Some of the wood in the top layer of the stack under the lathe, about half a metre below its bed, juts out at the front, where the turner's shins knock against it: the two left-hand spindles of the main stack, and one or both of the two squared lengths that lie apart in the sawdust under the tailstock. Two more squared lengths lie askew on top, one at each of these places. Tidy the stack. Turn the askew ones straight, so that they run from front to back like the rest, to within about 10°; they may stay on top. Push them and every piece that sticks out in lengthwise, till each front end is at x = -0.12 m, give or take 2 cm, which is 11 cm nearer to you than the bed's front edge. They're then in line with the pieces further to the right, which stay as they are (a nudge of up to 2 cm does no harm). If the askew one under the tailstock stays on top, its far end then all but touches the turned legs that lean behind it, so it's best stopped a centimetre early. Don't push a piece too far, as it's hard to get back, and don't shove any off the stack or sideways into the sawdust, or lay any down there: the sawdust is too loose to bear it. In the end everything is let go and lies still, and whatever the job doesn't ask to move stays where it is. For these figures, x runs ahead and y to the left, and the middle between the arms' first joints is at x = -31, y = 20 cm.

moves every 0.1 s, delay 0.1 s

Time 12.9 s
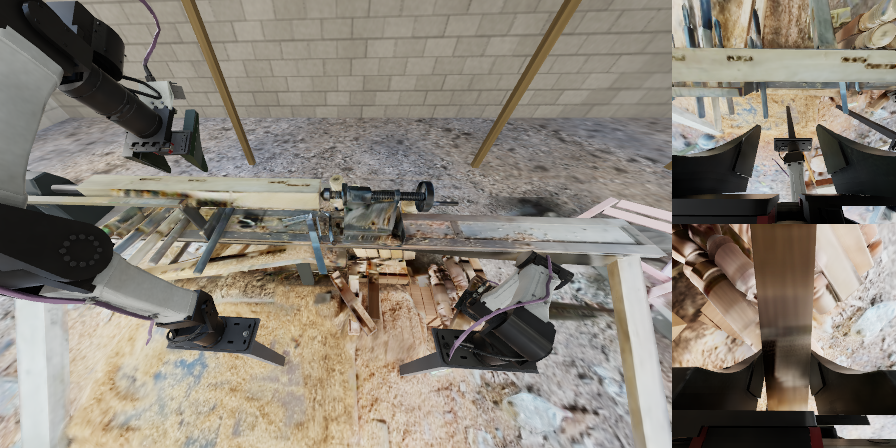C549 R650743321537585537576496435057 L414562350503587550600499497087

R465512495501467506490
R462514494501467507490
R460516493500466508490
R458517492500466509490
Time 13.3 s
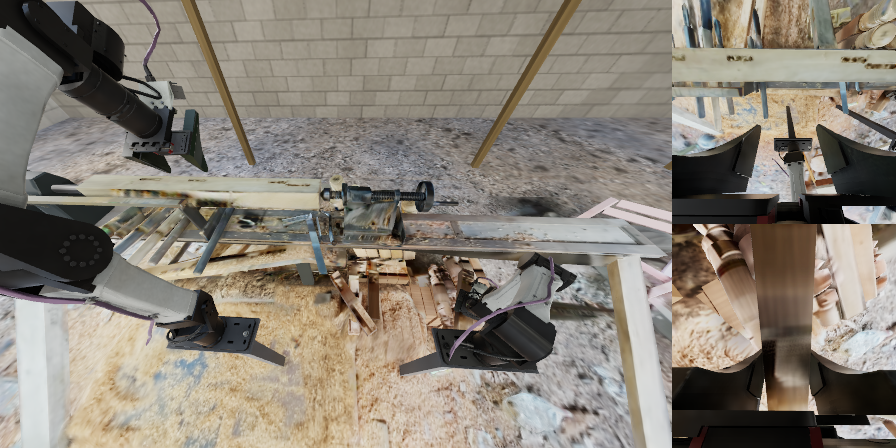C549 R648743322527585545591493458057 L414562350503587550600499497087

R459517493500468509490
R462515493501475510490
R465516493502482510490
R467518492503488511490
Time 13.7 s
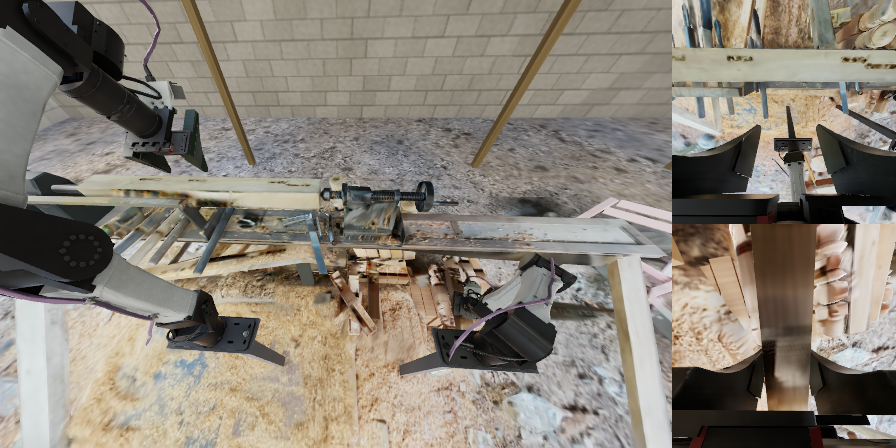C549 R645745322517586548598492480057 L414562350503587550600499497087

R468519491503492511490
R467519489502494511490
R467519489502495512490
R467516490502495512490
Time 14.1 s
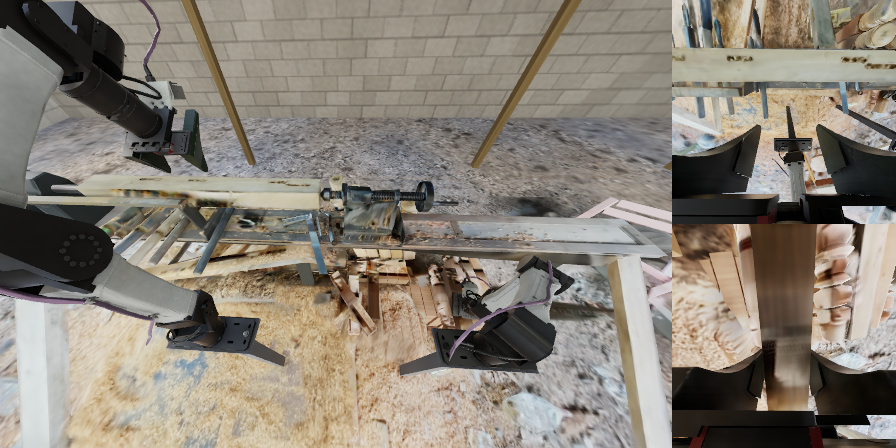C549 R645747322516586548598491482057 L414562350503587550600499497087

R468513491502495512490
R469511491503496511490
R469511491503496511490
R469511491503496511490
R469511491503496511490
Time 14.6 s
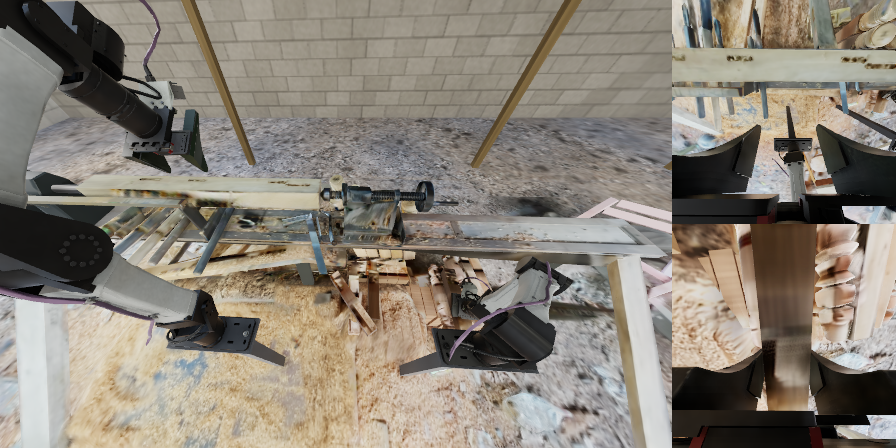C549 R645748322516586549598492483057 L414562350503587550600499497087

R470509492502496511490
R474507494501496509490
R481504497501497507490
R483503497500497506490
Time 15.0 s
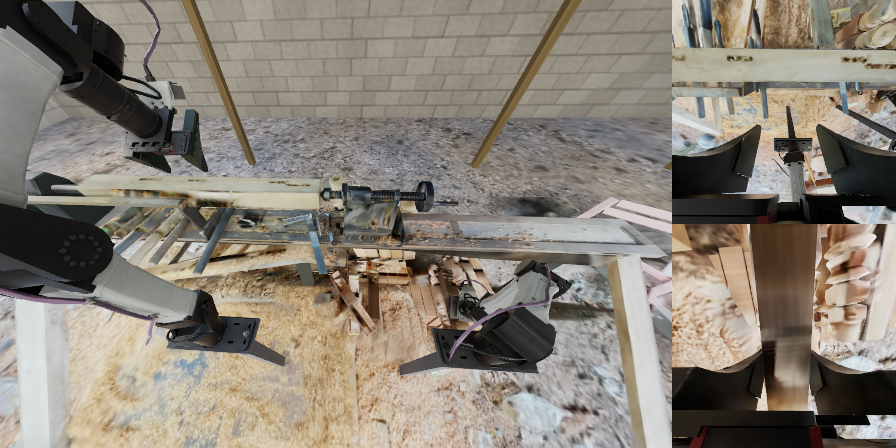C549 R641750321511586551599496485057 L414562350503587550600499497087

R485503497500498505490
R488503496499499504490
R489503497499499504490
R490503497499500504490
R491502497499500504490
R493502497500500503490
R493502497500500503490
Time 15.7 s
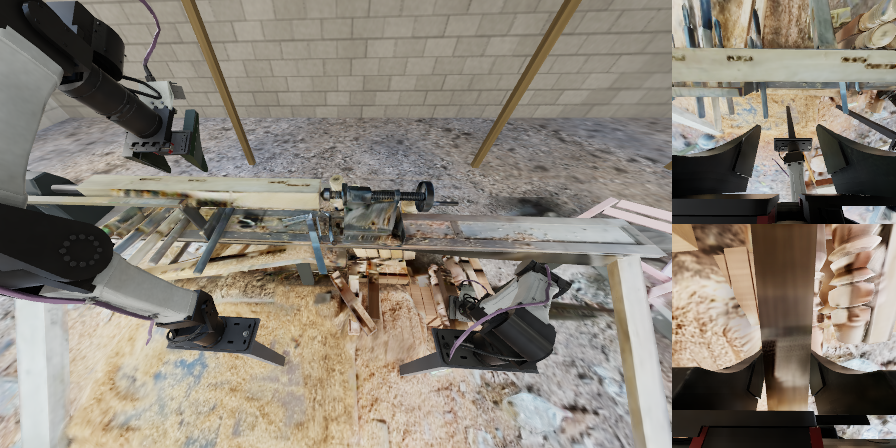C549 R640750321509585551599498486057 L414562350503587550600499497087

R494502497
R494502497
R494502497
R495502497
R495502498
R495502497
R495502497
R495502497
R495498498
R494494499
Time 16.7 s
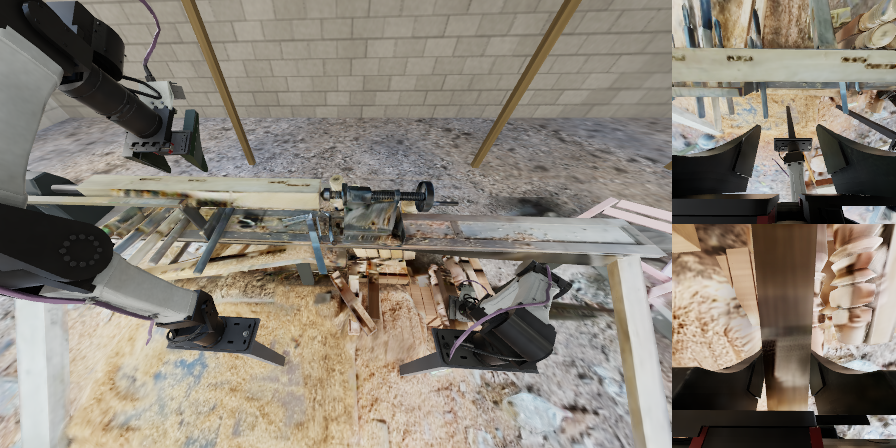C549 R640750321509585552599498486057 L414562350503587550600499497087

R492493499
R492493500
R498496502
R504499504498501497490
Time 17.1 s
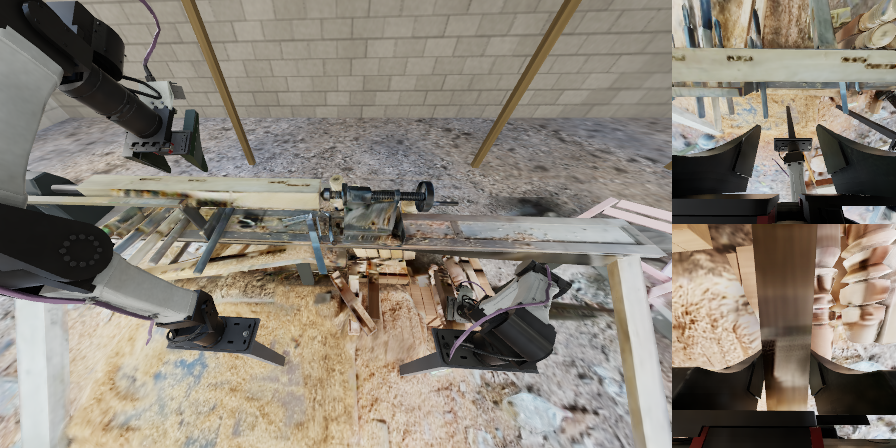C549 R636750320504585552599503487056 L414562350503587550600499497087

R507501504499502497490
R507502504499502497490
R507502504499502497490
R505502502498502497490
R505502502498502497490
R505502502498502497490
R505502502498502497490
R505502502498502497490
R505502502498502497490
R505502502498502497490
R506499502498502497490
R507497502498502497490
R508497501498502497490
R511497502499502497490
R511499502499502497490
R511500502499502497490
R511500502499502497490
R509500500498502497490
R509500500498502497490
R509500500498502497490
R509500500498502497490
R509500500498502497490
R509500500498502497490
R509500500498502497490
R509500500498502497532
R509500500498502497532
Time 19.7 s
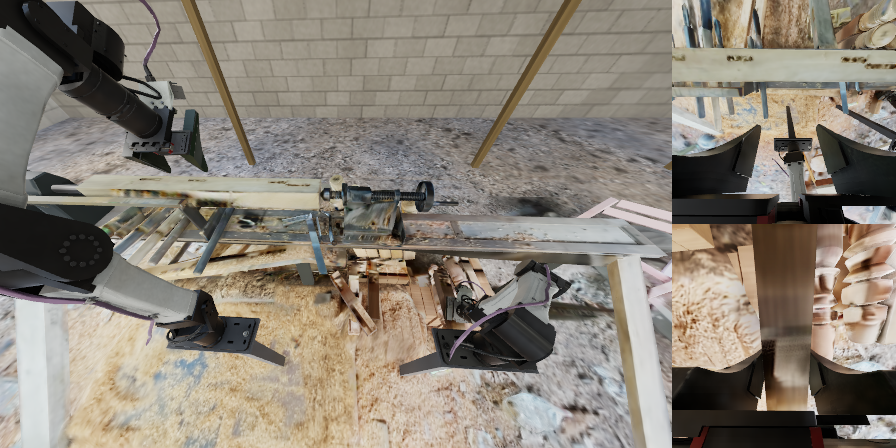C549 R635750320504585552599503487058 L414562350503587550600499497087

R510500500498502497528
R520497504498502492500
R525496506499502491500
R524496506499502491500
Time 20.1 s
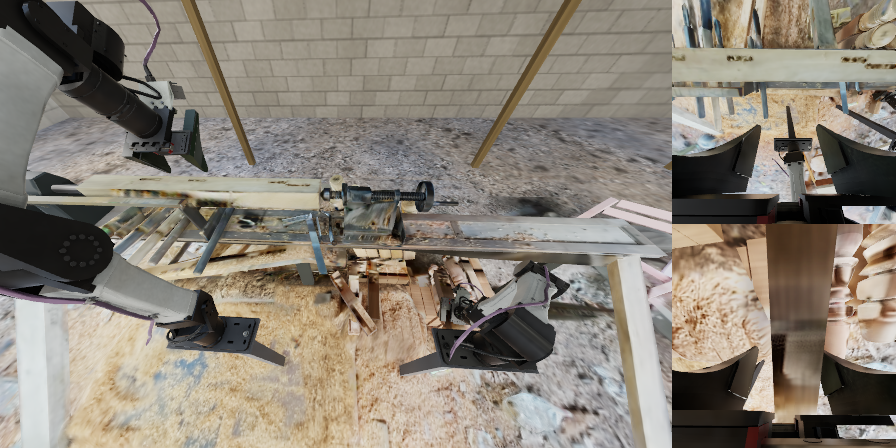C549 R632751319499586552599508487087 L414562350503587550600499497087

R522496506499502492500
R519479505499501493500
R516462506500501494500
R516447506501501495500
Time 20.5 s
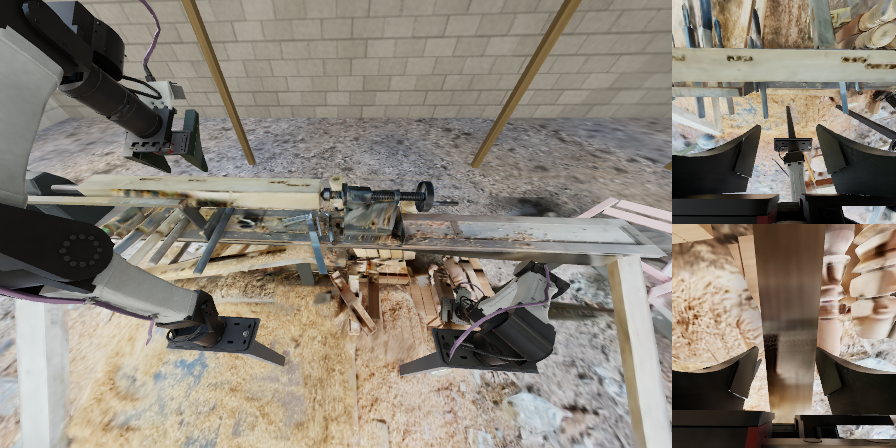C549 R633749318502587549599505486087 L414562350503587550600499497087

R517442506502501495500
R517458491499504498500
R514474474495507501500
R511488464493509503500
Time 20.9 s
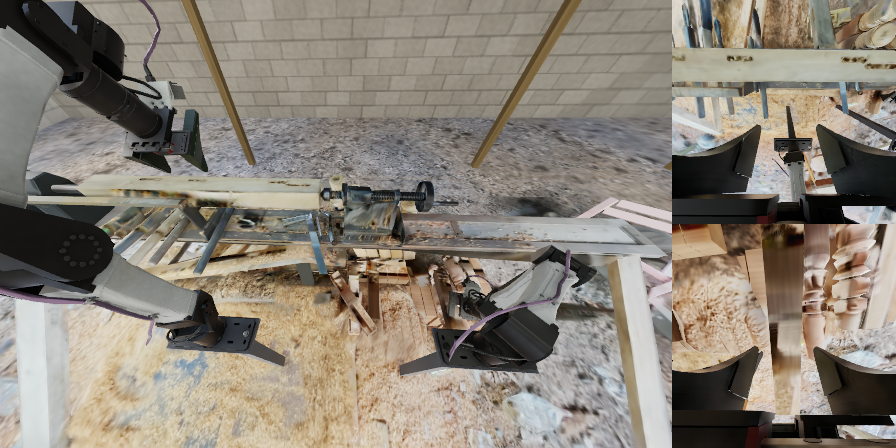C549 R637733317505587549598504483087 L414562350503587550600499497087

R505494453490510505500
R500495451488509506500
R501495453488507506500
R502495453488507506500
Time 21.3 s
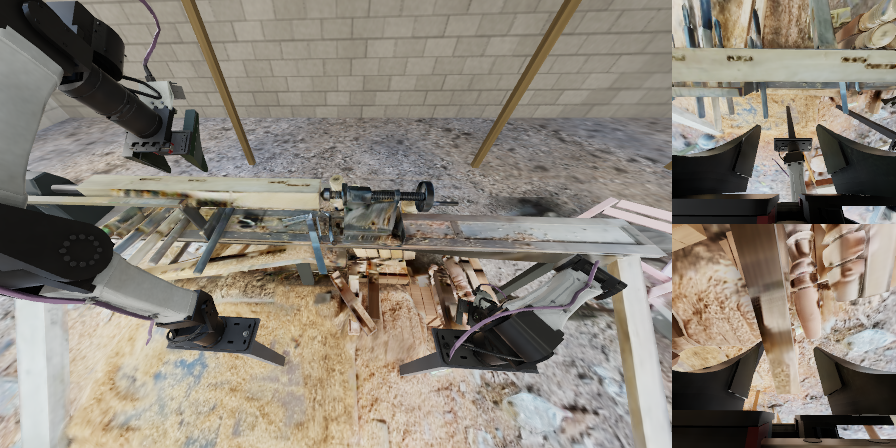C549 R639733303506592539595507469087 L414562350503587550600499497087

R503495451488508506500
R500495451488507506500
R498495450487508507500
R497495450487507507500
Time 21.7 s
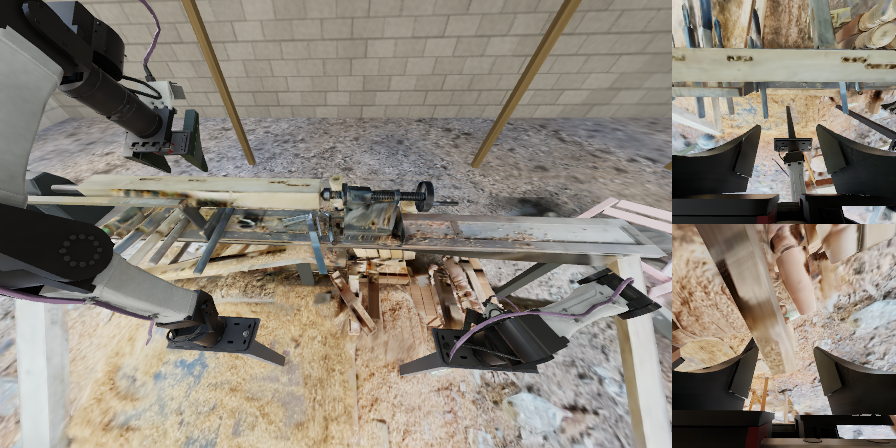C549 R641733291506595530590508458087 L414562350503587550600499497087

R498495452487507507500
R500494450487508506500
R501494450487508505500
R502494451487507505500
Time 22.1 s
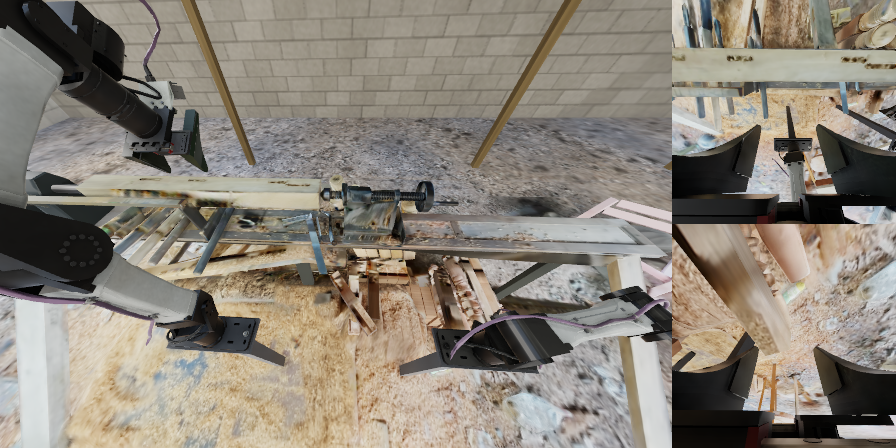C549 R639733275503598517583507445087 L414562350503587550600499497087

R504494451487508504500
R504494450486508504500
R502493451487508505500
R500493465491527505500
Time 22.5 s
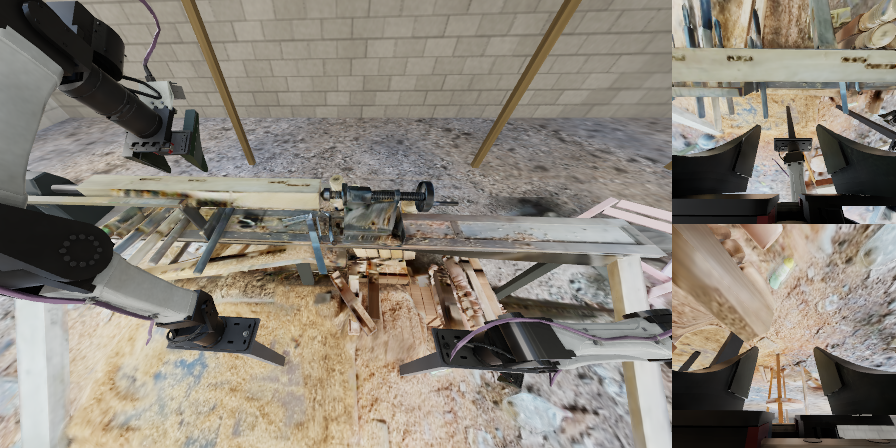C549 R641733262502600506575502434087 L414562350503587550600499497087

R499493479495547505500
R498493490497565504500
R498493495499575504500
R497493497499580504500
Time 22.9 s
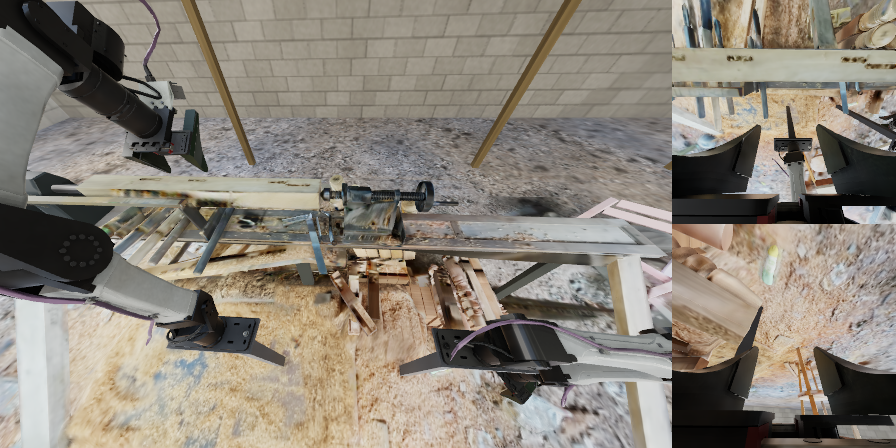C549 R641733257502600502533501406087 L414562350503587550600499497087

R497493498500583504500
R498493499500584503500
R499494499500585503500
R500494499500585503500
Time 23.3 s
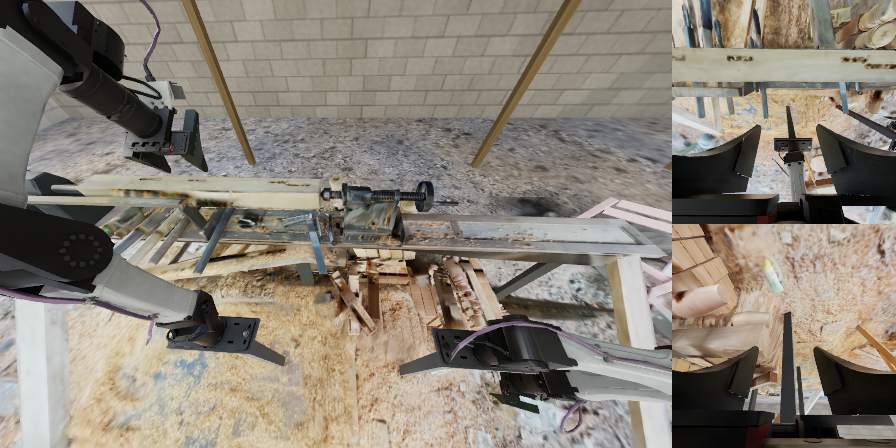C549 R641733256502600502455502411087 L414562350503587550600499497087

R502494498500585502500
R500509498499566502493
R501525497499548502493
R500539497499533501500
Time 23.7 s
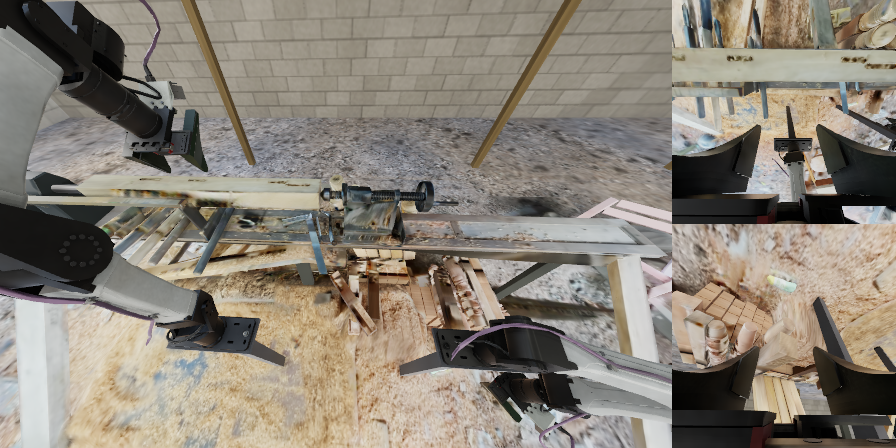C549 R642733256502600502411502455083 L414562350503587550600499497087

R493536499500522502500
R485536500500519504494
R488538499500518504494
R491544497500519503500
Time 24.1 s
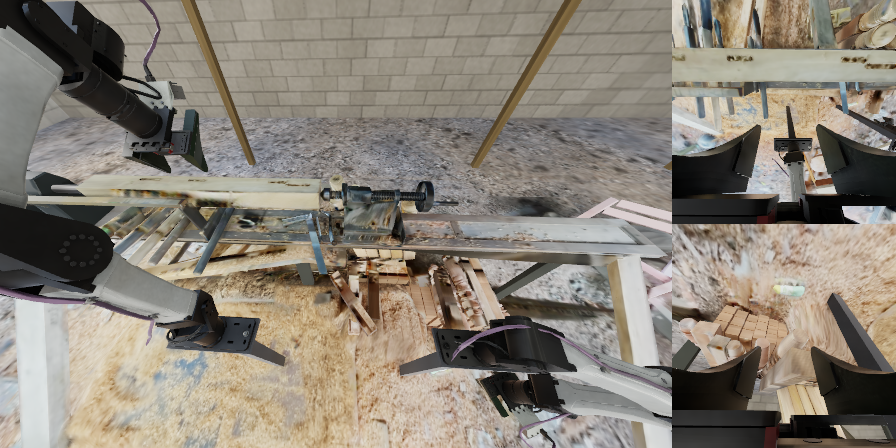C549 R645746256504600501402504478075 L414562350503587550600499497087

R486535498500516504500
R480529500501514506492
R478526501501512507492
R480525500501511507495
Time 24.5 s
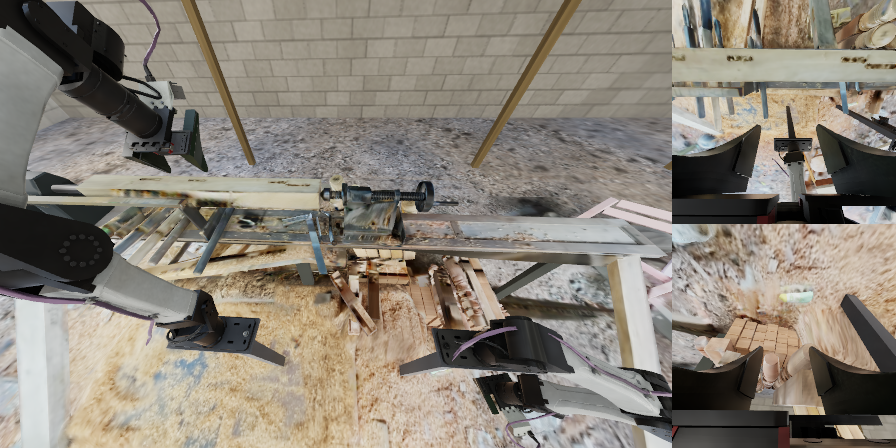C549 R647756255506600500401506490070 L414562350503587550600499497087

R478522501501510507500
R476519502501509507500
R476517502501508507500
R476515502501507507500
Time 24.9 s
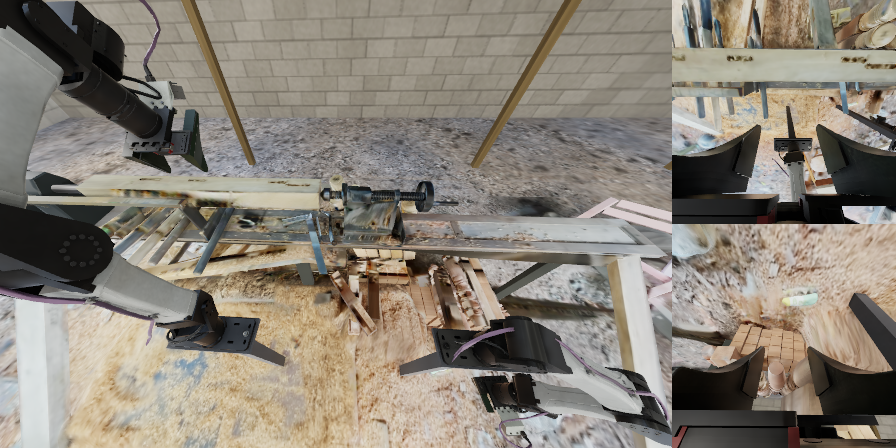C549 R647762255507600500400507499067 L414562350503587550600499497087

R477514501501506507500
R478513501501506507500
R477514501501506507500
R476511501501505508500
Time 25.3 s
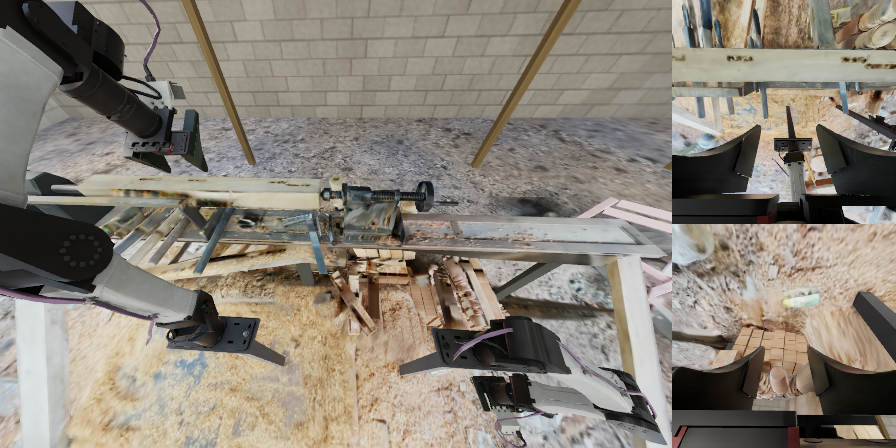C549 R648765255507600499400507503067 L414562350503587550600499497087

R475509502501504508500
R475506502501503508500
R476506502501502507500
R477505502501502507500
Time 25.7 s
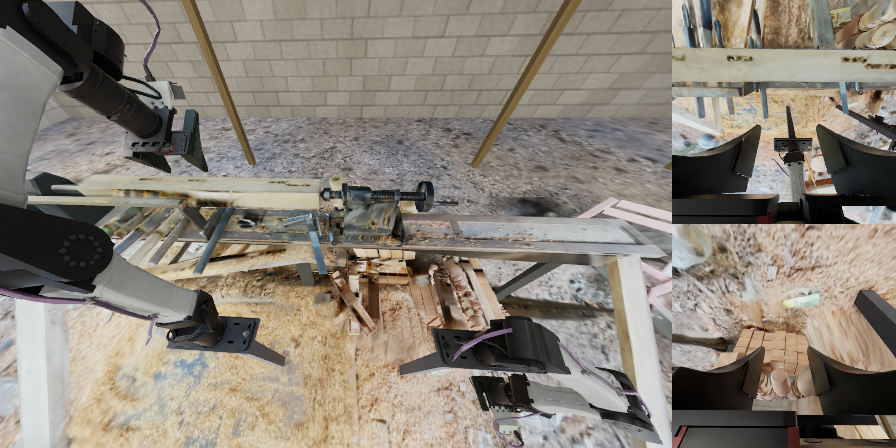C549 R647766255506600500400506504067 L414562350503587550600499497087

R477505501501502507500
R479505502501501506500
R485503501500501504500
R493501501
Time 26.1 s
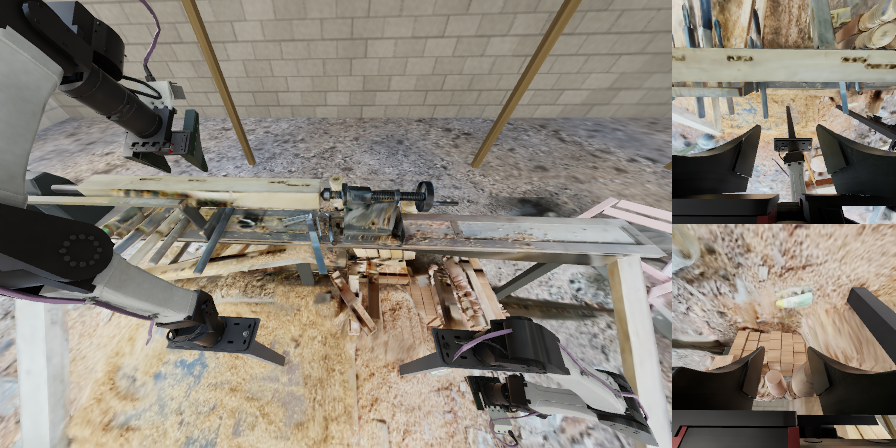C549 R641767255501600501400501506067 L414562350503587550600499497087

hold
R502499499
R502499500
R502499500
R502499500
R502499500
R503499499
R504499499
R504499499
R504499499
R504499499
R504499499
R504499499
R504499499
R504499499
R504499499
R504499499
R502499510
R500499520
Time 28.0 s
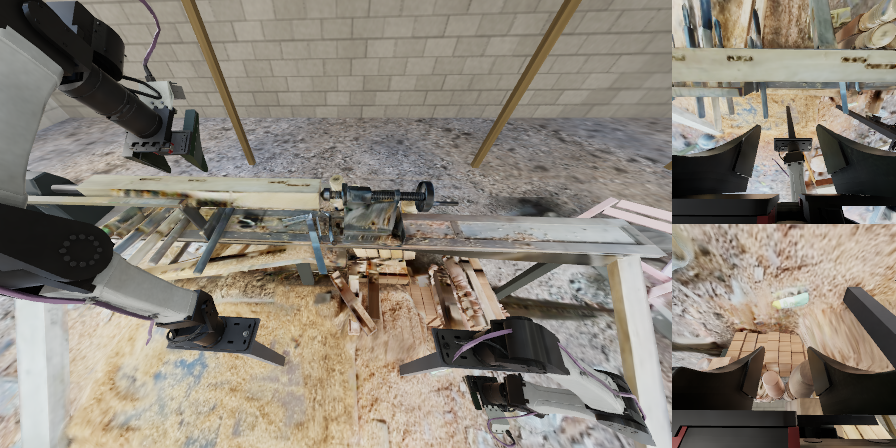C549 R641767255500600500400500507067 L414562350503587550600499497087

R499498530501499500507
R499498534501500500507
R504498533503501499505
R507497533505503498500
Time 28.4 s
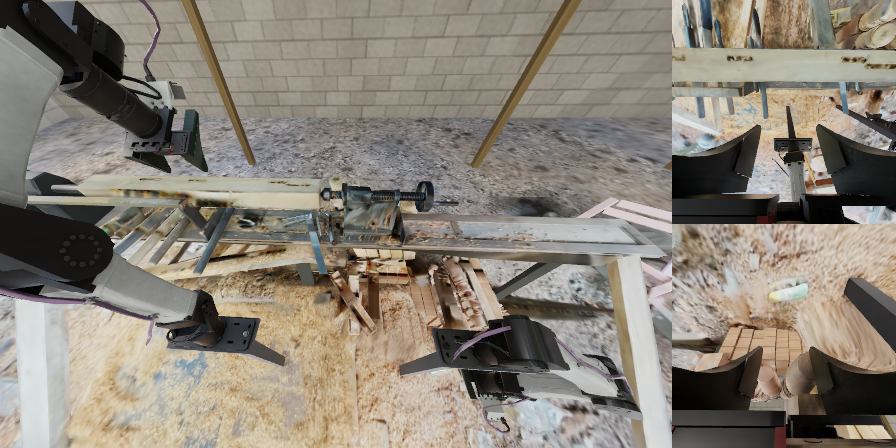C549 R640767265499600500400499504074 L414562350503587550600499497087

R508497534507503498500
R508496540509503498500
R507496543510503499500
R506496542510503499500
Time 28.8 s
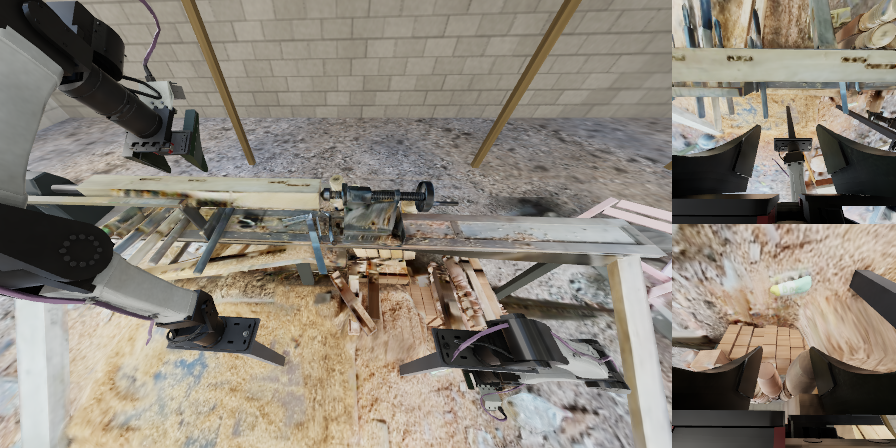C549 R641767270500600499400500504074 L414562350503587550600499497087

R505496538509503500500
R505497529508503500500
R505497526508503500500
R504497524508503500500
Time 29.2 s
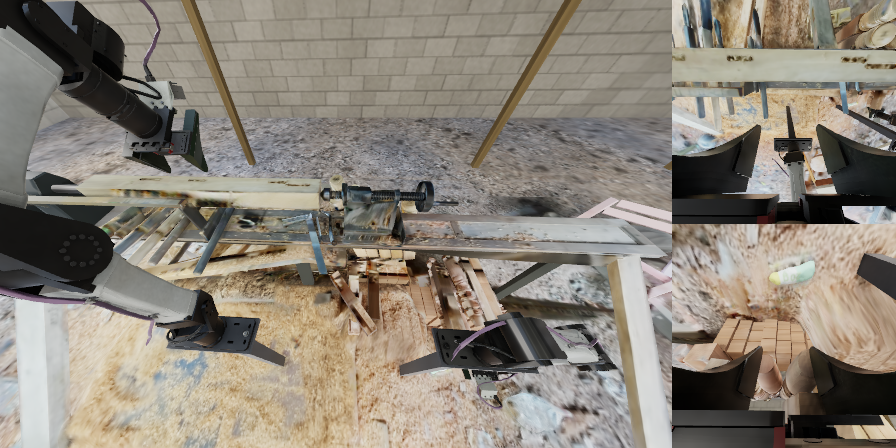C549 R642767277501600500400501505074 L414562350503587550600499497087

R503497525508502500500
R502497526508501500500
R503497526508500500500
R503497525508500500500
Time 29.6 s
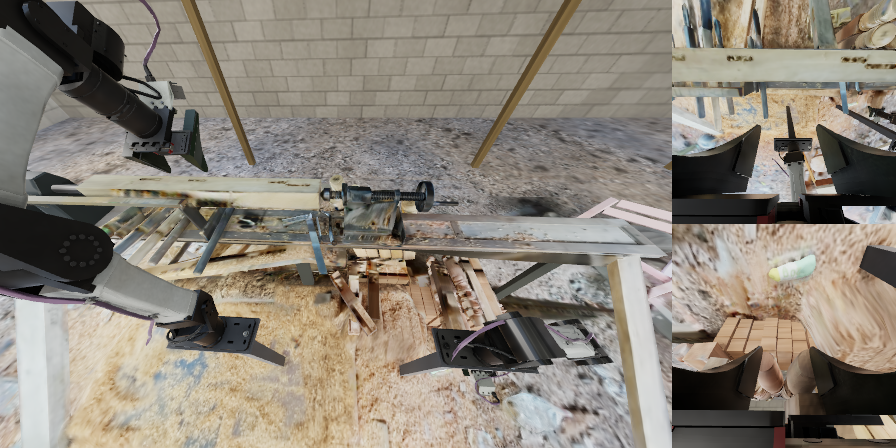C549 R642767280501600500400501506074 L414562350503587550600499497087

R504497524507500500500
R504497521507500500500
R504497518507500500500
R505497516507500500500
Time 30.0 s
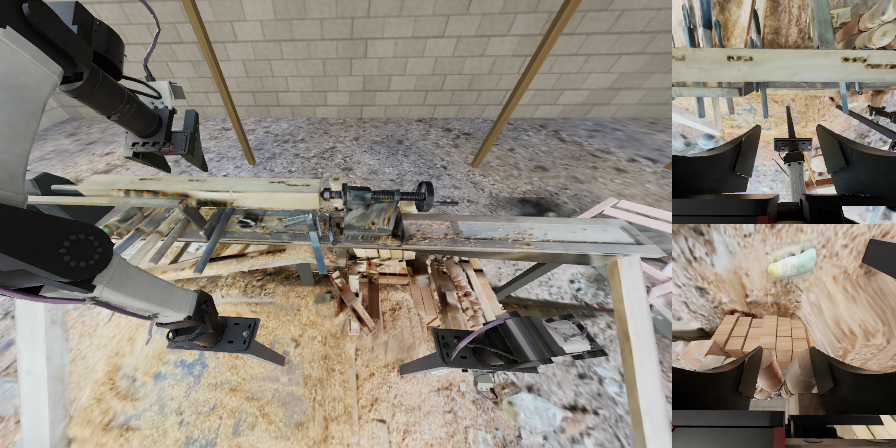C549 R642767283501600500400501506074 L414562350503587550600499497087

R505497515507500500500
R505497515507500500500
R505497515507500500500
R505497515507500500500
R504497514507500500500
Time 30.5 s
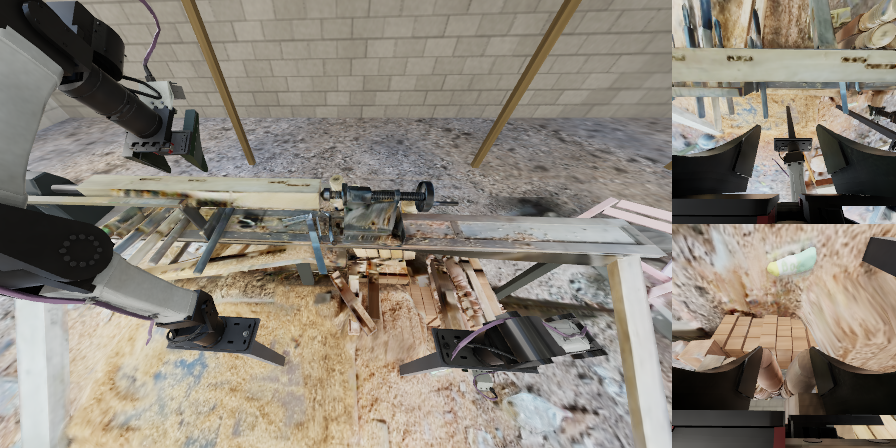C549 R642767283501600501400500506074 L414562350503587550600499497087

R503497511506500500500
R502498507504500500500
R501499503
R502499501
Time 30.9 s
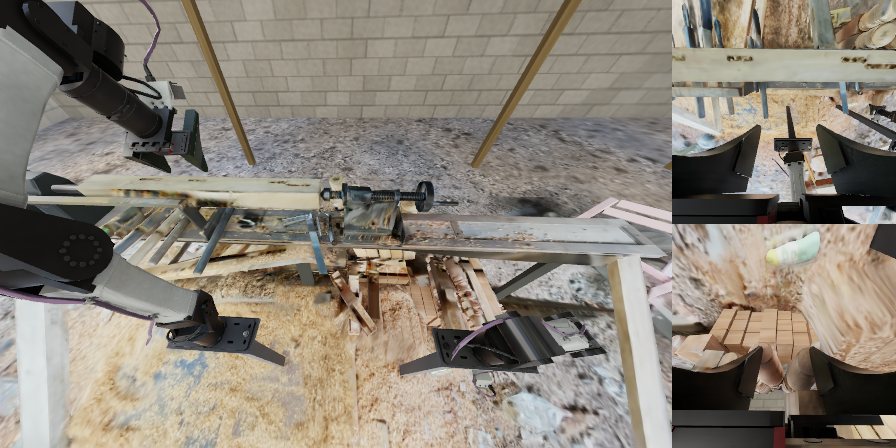C549 R642766286500600507400500506074 L414562350503587550600499497087

hold
hold
hold
R502500511
R503500522
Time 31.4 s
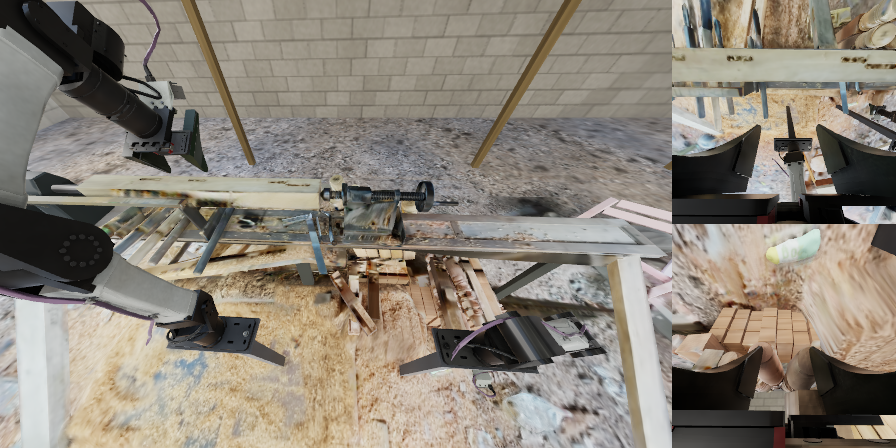C549 R642766287500600507400500506074 L414562350503587550600499497087

R504500532499498500500
R506499536
R508499535501499499500
R509499529
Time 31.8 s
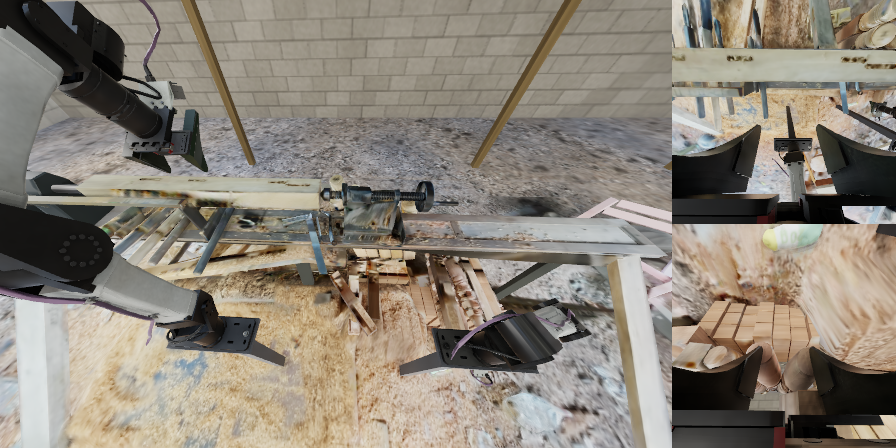C549 R642767297499600506400499502074 L414562350503587550600499497087

R511499524
R511499517501502497500
R512498516501501497500
R513498515501501496500
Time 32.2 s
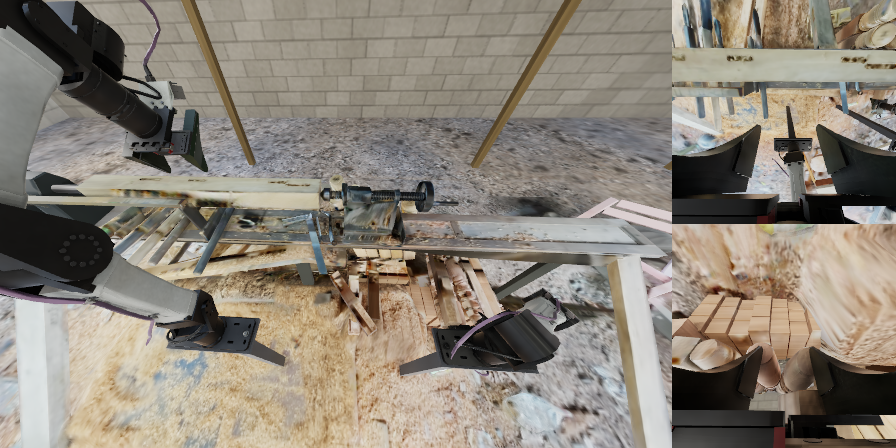C549 R641767302497600505400497502074 L414562350503587550600499497087

R514499516501500496500
R514499516501500495500
R516498516502499495500
R516498516502499495500
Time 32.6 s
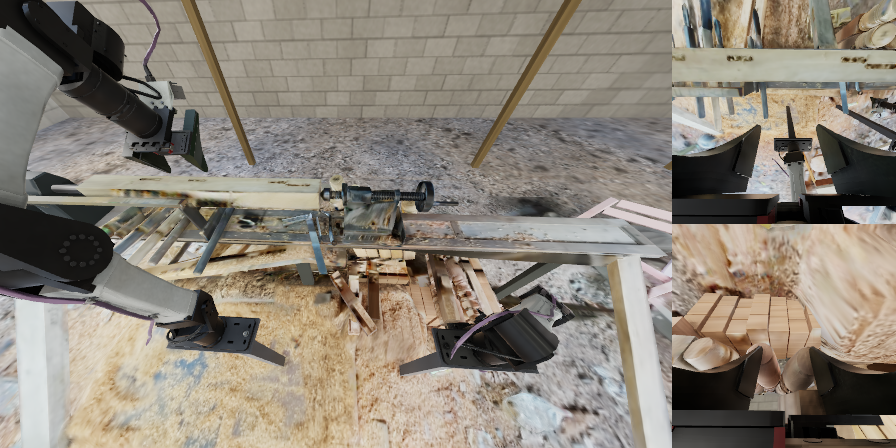C549 R641767304496600505400496503074 L414562350503587550600499497087

R516498516502499495500
R516499514502499495500
R516499512502499494500
R515499509502500494500
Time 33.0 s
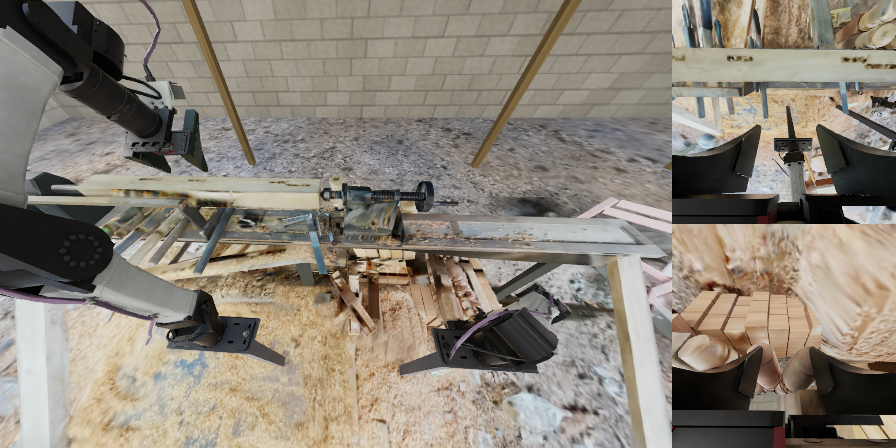C549 R641767307496600505400495502074 L414562350503587550600499497087

R515499508502500494500
R515499508502500494500
R515499508502499494500
R515499508502499494500
R515499508502499494500
R515499508502499494500
R514499507501499495500
R510496492499496495500
R507494478497493495500
R503492464496490495500
R504493466495491495500
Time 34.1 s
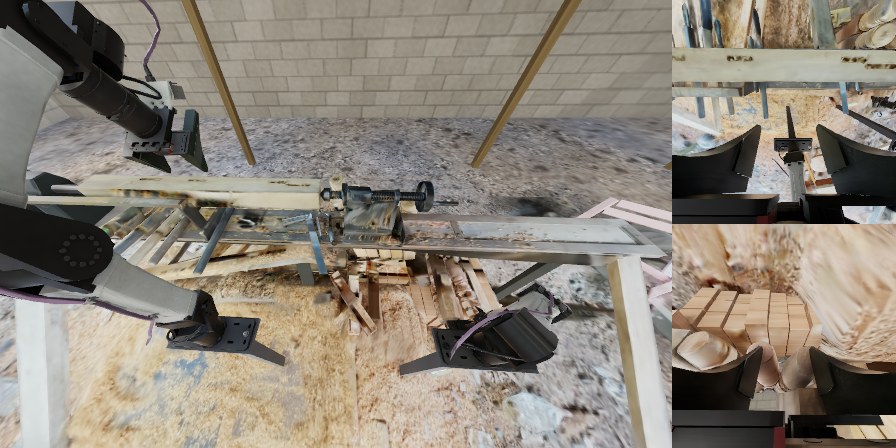C549 R642765306498600507400498499074 L414562350503587550600499497087

R500480463493484496500
R491465463491477497500
R489449465491472498508
R497442470492470496508
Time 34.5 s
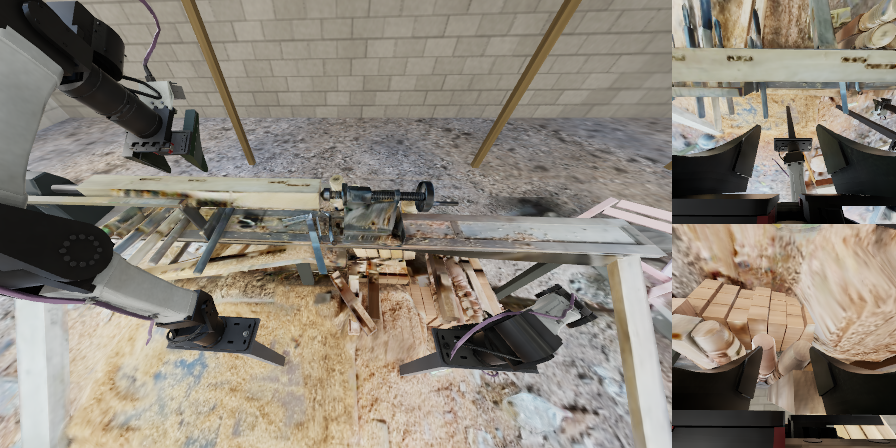C549 R641754300497600507401498484077 L414562350503587550600499497087

R499442476493468495508
R494443478493467495500
R483446479492467497500
R475448479491467498500
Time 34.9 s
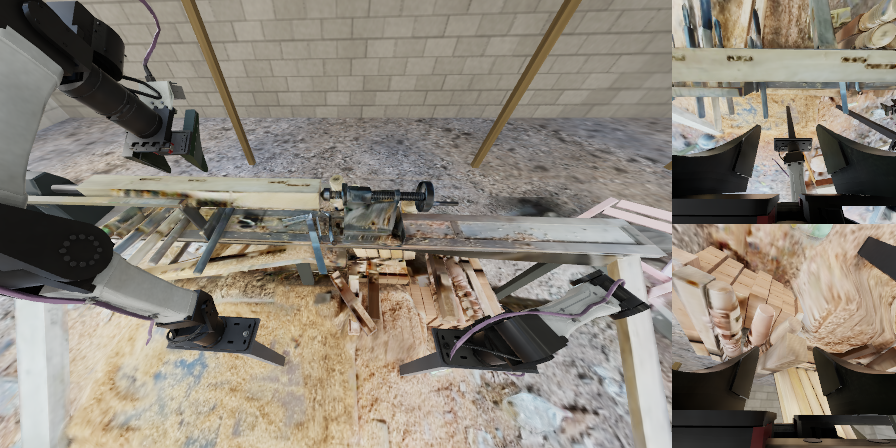C549 R643735300500600508408504461085 L414562350503587550600499497087

R469450482491467499500
R466450486491467498500
R464451490491467498500
R463451490491468498500
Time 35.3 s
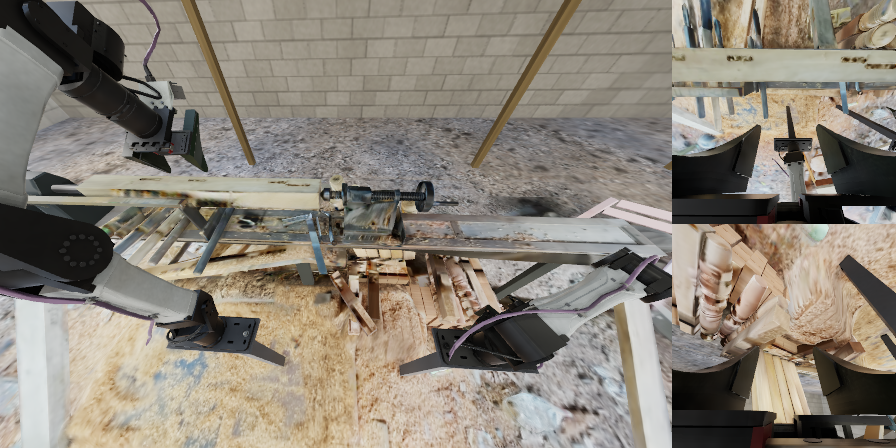C549 R635716301500600508424505436085 L414562350503587550600499497087

R460456490491469498500
R457460488491470498500
R451467485490470499500
R448472482489470499500
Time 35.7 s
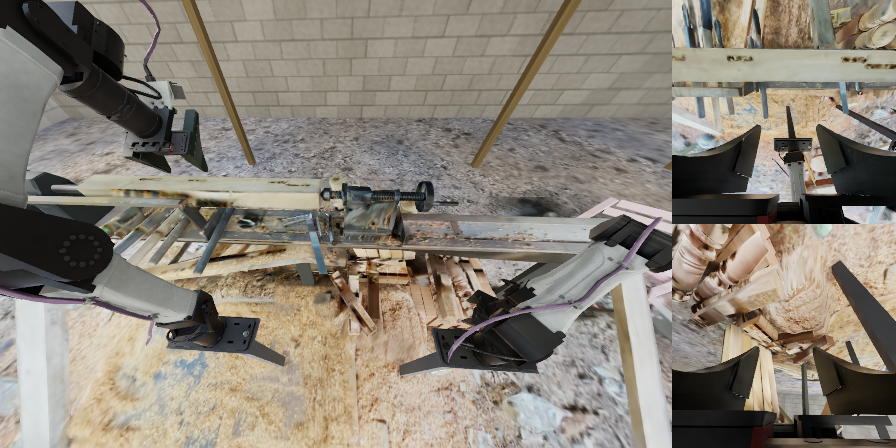C549 R624699306500600510447508415085 L414562350503587550600499497087

R450479481490473498500
R453485479490476497500
R462490478491481497500
R466494480492482496500
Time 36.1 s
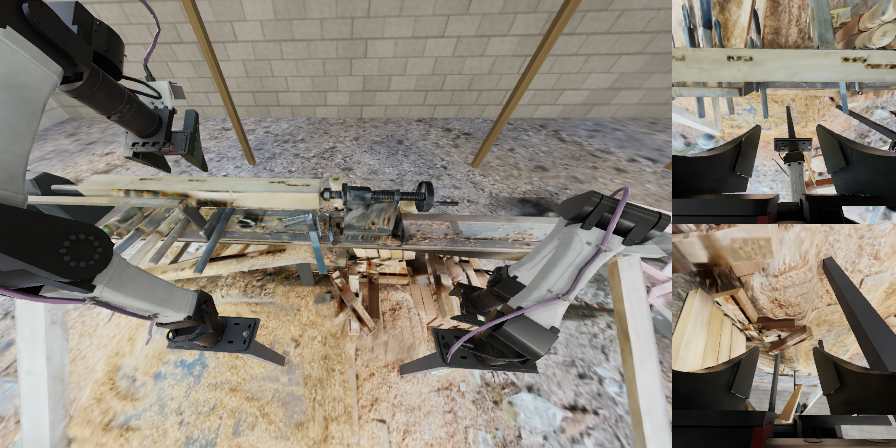C549 R604691308496600507477506403085 L414562350503587550600499497087

R468496482493483494500
R467497483493484494500
R466499482493486494500
R468500484494487493500
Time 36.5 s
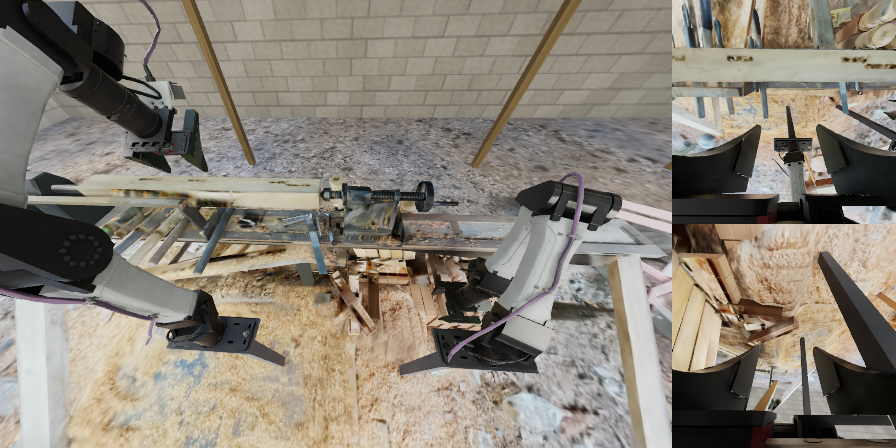C549 R590689308494600505500505400085 L414562350503587550600499497087

R470500485495488492500
R471501485496487492500
R472502485497487492500
R479503486497490492500
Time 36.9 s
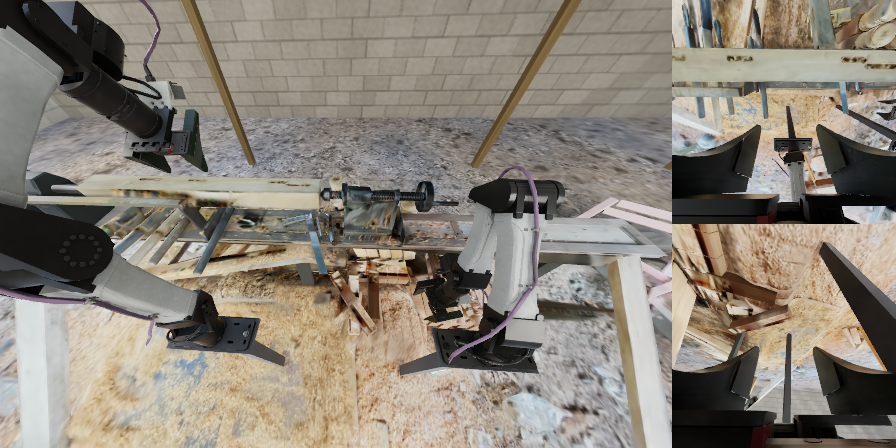C549 R576688308492600504519506402085 L414562350503587550600499497087

R480505487499489492500
R479507491500487492500
R486507493501489492500
R485511494502487492500
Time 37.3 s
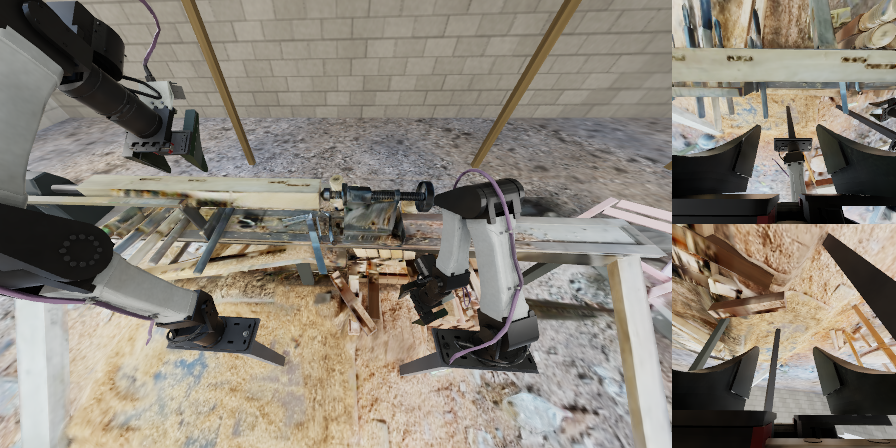C549 R561688306490599504540508409085 L414562350503587550600499497087

R485513492502485492500
R495513492501489491500
R495517490503486490500
R497520488503485490500
